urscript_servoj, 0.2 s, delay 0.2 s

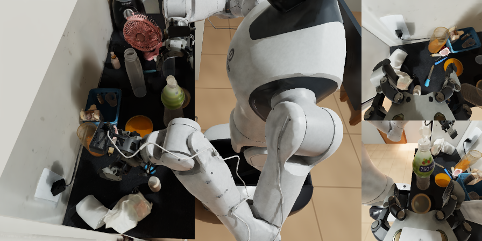R joints -61 -33 70 -126 -3 -42 51, 297 -57 627, 0 94 -34, 100 0 0, 116. L joints 69 -53 -86 -134 56 22 -80, 464 253 620, 82 -10 -56, -14 -99 -3, 120. Camera 259 476 1216, 2 -49 -87, -100 -3 0
servoj([-1.0604, -0.5707, 1.2138, -2.2077, -0.0571, -0.7324, 0.8896]) # right
rq_move(9) # right
servoj([1.2030, -0.9171, -1.4968, -2.3436, 0.9834, 0.3770, -1.3933]) # left
rq_move(0) # left

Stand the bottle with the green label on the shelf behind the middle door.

servoj([-1.0246, -0.6680, 1.1365, -2.2060, -0.1353, -0.6740, 0.9101]) # right
rq_move(8) # right
